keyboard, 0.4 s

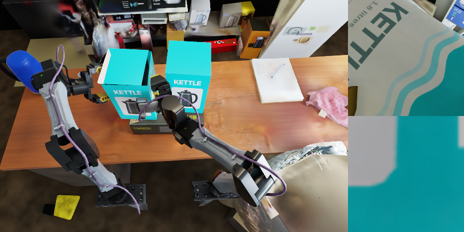R -82 663 467, -44 11 89, -2 -99 11, 89. L -264 649 480, 78 40 48, 2 -78 62, 88. Camera 966, -1 89 46, 100 1 0

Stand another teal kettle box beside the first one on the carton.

R> a1 f1 s1 x1 L> d1
